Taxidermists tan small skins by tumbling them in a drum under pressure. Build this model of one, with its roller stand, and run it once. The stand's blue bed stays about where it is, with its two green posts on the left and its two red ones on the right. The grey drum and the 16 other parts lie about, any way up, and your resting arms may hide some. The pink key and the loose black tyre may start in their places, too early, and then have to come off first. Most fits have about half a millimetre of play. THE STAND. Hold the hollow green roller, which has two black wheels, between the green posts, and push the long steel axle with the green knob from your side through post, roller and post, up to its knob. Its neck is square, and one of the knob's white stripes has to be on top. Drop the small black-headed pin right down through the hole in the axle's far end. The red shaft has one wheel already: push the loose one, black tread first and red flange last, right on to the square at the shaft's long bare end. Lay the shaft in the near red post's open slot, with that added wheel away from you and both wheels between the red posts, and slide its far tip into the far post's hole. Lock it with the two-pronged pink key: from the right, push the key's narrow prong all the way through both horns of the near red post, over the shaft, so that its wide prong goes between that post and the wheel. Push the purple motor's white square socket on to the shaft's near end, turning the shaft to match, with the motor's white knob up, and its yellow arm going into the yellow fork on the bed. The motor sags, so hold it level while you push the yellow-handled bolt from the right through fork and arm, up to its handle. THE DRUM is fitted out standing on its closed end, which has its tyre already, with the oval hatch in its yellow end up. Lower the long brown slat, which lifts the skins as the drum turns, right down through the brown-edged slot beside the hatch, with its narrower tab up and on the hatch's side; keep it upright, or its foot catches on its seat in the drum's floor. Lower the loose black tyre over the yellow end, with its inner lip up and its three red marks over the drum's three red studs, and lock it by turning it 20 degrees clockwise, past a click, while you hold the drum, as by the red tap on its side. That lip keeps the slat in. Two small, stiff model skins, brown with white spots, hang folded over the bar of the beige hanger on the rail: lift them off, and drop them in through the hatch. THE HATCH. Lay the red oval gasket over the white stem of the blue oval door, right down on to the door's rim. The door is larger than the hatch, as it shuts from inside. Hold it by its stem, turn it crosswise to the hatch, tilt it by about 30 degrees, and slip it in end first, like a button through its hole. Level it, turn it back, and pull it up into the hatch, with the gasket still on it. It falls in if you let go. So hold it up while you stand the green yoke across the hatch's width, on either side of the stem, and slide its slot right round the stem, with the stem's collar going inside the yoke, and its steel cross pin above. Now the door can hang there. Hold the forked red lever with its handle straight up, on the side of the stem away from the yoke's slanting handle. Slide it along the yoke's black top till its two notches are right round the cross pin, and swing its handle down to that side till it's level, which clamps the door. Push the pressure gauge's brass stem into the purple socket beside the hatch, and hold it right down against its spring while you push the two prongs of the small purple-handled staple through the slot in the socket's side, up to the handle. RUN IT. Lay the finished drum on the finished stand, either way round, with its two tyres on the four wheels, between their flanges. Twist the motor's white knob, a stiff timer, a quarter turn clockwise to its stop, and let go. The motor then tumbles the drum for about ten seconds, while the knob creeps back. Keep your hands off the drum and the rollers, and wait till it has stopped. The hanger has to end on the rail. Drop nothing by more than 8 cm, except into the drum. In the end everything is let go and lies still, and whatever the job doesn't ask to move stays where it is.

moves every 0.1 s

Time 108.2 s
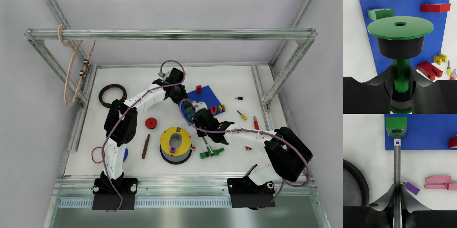C559 R526726369475573563592499538010 L509715408529582550581452532022

L499497500
L499497500
L499498500
L499498500
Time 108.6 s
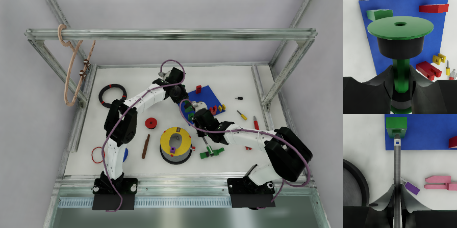C559 R526726369475573563592499538010 L510714408529581550581451532022

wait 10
L501496498500501499490
L503494498501502497490
L503494498501502498490
L502494499
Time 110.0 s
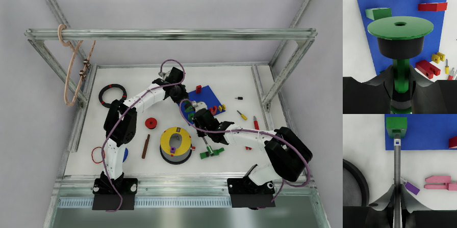C559 R526726369475573563592499538010 L510714408530581550581451532022

L501496499
hold
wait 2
L501502500
L501506500
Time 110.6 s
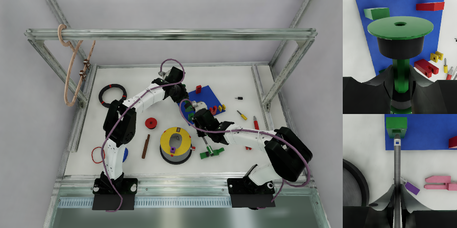C559 R526726369475573563592499538010 L510713408530581550581450531022

L501510500
L500513500
L500516500
L500516500500501499490
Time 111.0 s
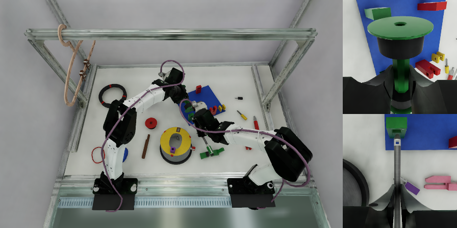C559 R526726369475573563592499538010 L510714408531581550581450531022

L502513498
L503511496
L504508494
L504506494
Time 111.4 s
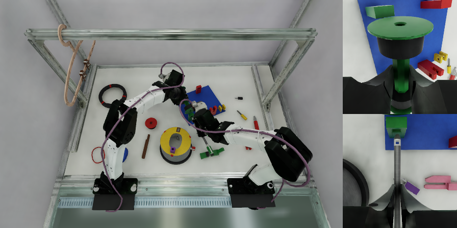C559 R526726369475573563592499538010 L510717407531581550581450531022

L503507496498500499490
L503509498495500498490
L502512499492500496490
L502514500490500495490
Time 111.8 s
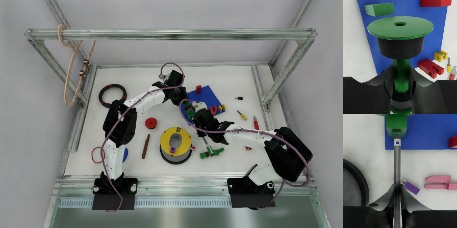C559 R526726369475573563592499538010 L510716406533581549580449530022

L503518499490501496490
L502523500490500498490
L500527500491499500490
L498531501492499501490
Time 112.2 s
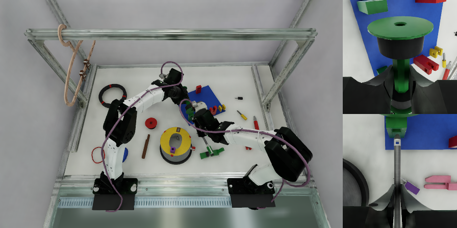C559 R526726369475573563592499538010 L512716406537581546579447530022

L496531502492498501490
L496529503493498501490
L497530503494498501490
L498532503494498501490
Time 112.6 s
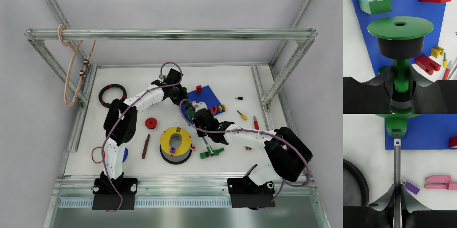C559 R526726369475573563592499538010 L511717406538581544578446532022

L498532503495498502490
L497535503495498502490
L497538503495498503490
L496539503495498503490
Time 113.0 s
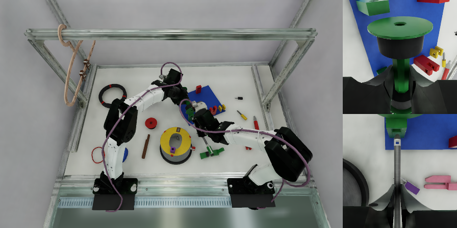C559 R526726369475573563592499538010 L512717407539581544578445531022

L496542502495498503490
L495544501494498504490
L494545500494497504490
L492545499494497505490
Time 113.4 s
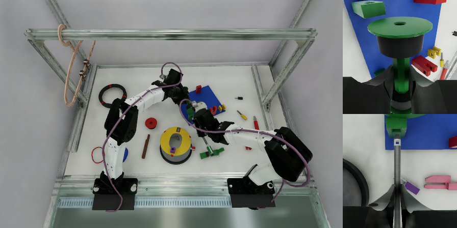C559 R526726369475573563592499538010 L513717408541579545577443530022

L500500500500500500490
L500500500
hold
L499502500
L499498500
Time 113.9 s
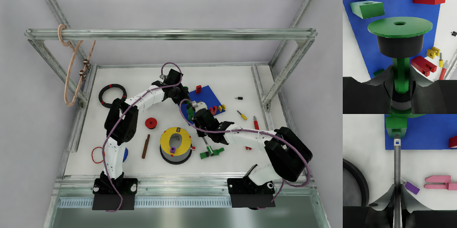C559 R526726369475573563592499538010 L513717408541579545576443530022

L499494500
L496492500503499503490
L493490501506497504490
L489490501509496506490
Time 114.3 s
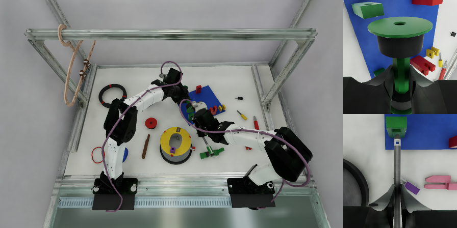C559 R526726369475573563592499538010 L512715408540579547577443530022

L487492501510495507490
L491498501508496506490
L495503503505497504490
L497507504503498503490
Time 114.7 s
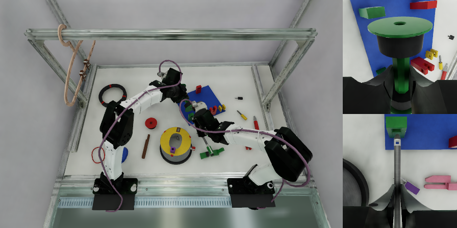C559 R526726369475573563592499538010 L510711407536577552578445529022

L497509503502499502490
L497509502502499502490
L498509502
L498506502
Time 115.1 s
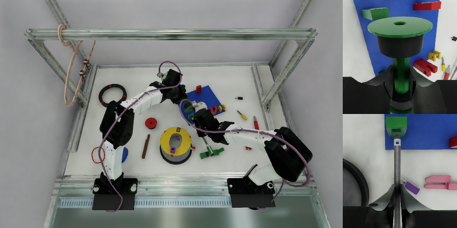C559 R526726369475573563592499538010 L509713407534578553579446529022

L500502503
L501501502
hold
L500503499
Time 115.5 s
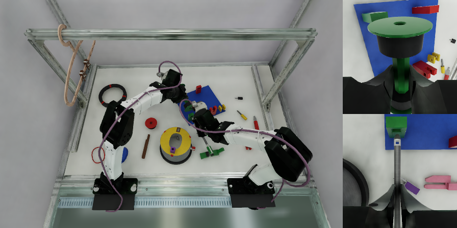C559 R526726369475573563592499538010 L509713408534576555579445528022

L500503498
L500503498
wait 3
L500504499
L501507499
L501507499
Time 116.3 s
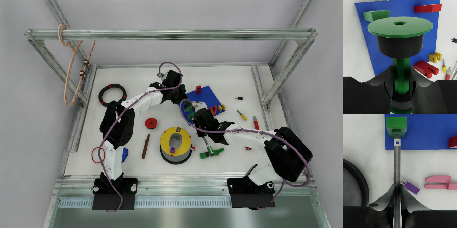C559 R526726369475573563592499538010 L509714408534577554579446528022

L502508500
L502509501
L502508501
L502510501
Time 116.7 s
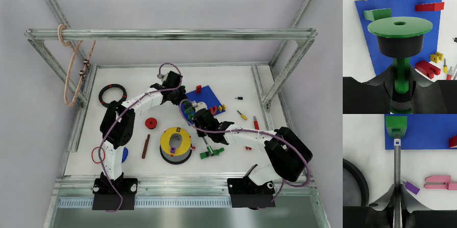C559 R526726369475573563592499538010 L510715407534577554579445528022

L503511501
L503511501
L503510499
L503509497
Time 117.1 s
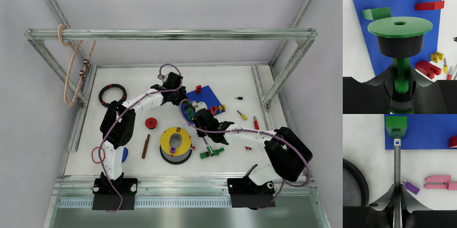C559 R526726369475574563592499538010 L510716407534576555579445527022

L503509495
L504507494
L503507497496499499490
L503508498493500497490
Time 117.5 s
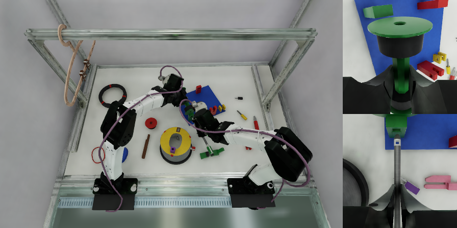C559 R526726369475574563592499538010 L510717406533576555580446527022

L502511499490500496490
L502514500487500495490
L503516499487500495490
L503517499489500496490
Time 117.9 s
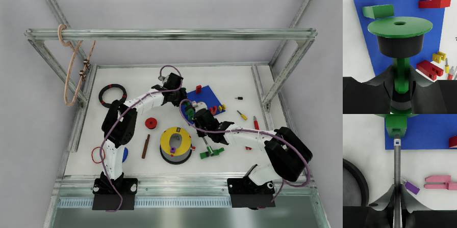C559 R526726369475574563592499538010 L511719407535578552578445529022

L501515498491500497490
L502515499492500497490
L502516500492500497490
L502516500492500498490
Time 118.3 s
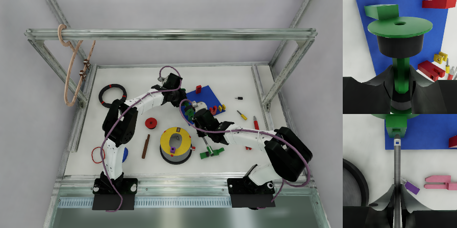C559 R526726369475574563592499538010 L510721407536579550578445531022

L502516500493500498490
L503515500494500498490
L503514500495500498490
L503516500495500498490
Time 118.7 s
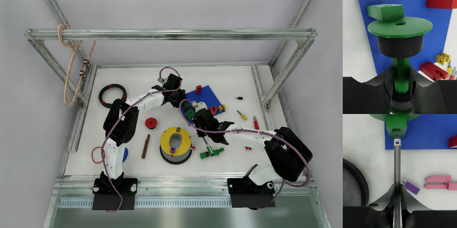C559 R526726369475574563592499538010 L510723407536580549578446532022

L503518500495500498490
L502519500495500498490
L502522500495500498490
L502524500495500498490
L501525500495500498490
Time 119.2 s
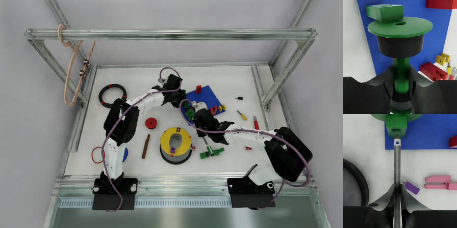C559 R526726369475574563592499538010 L511723407537579549577445532022

L501524500495500499490
L500500500500500500490
L500500500
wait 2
R499500502 L498503501
R499500504501499501491 L498506501499500500490
R498501506 L498509501498500499490
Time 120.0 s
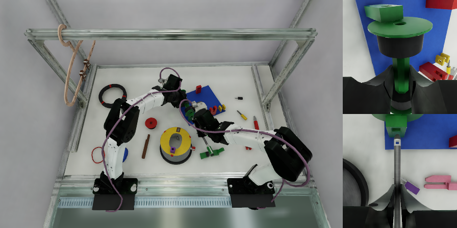C559 R526726369475574563592498539010 L511724407537579548577444532022

R496500508501498502491 L499512501
R496499508502499503491 L499514500497500499490
R496497507502499503491 L500516500497500499490
R497495507503500503491 L499519500496500499490
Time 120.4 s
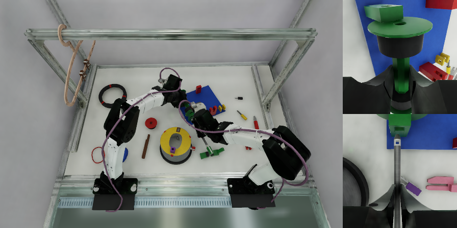C559 R526727369474574562591499540010 L511724407537579549577444532022

R498495507502500502491 L499522500496500499490
R498496507502500502491 L499521500496500499490
R498496506 L499521500496500500490
R498496506 L499521500496500500490
